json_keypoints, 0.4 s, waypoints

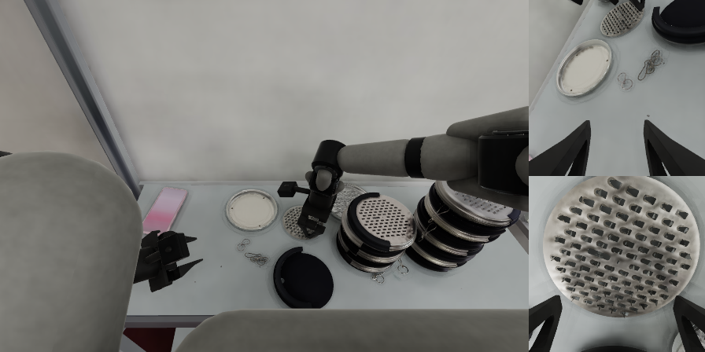R 480 -89 25, -1 1 -100, 90 -43 -2, 89. L 344 199 111, 53 -68 -50, -84 -35 -42, 43. Base. Camera 65 63 618, 71 -2 -71, -1 -100 2
{"right": {"points": [481.1, -90.6, 145.2, 430.3, -65.7, 26.0, 529.0, -113.1, 24.3]}, "left": {"points": [279.7, 280.8, 171.4, 317.7, 188.5, 97.8, 370.2, 210.4, 124.1]}, "base": [0.0, 0.0, 0.000]}

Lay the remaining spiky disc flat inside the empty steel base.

{"right": {"points": [483.1, -90.7, 139.2, 432.1, -65.6, 20.0, 531.2, -113.3, 18.3]}, "left": {"points": [279.5, 281.3, 171.8, 316.3, 188.1, 98.5, 370.0, 210.5, 124.7]}}
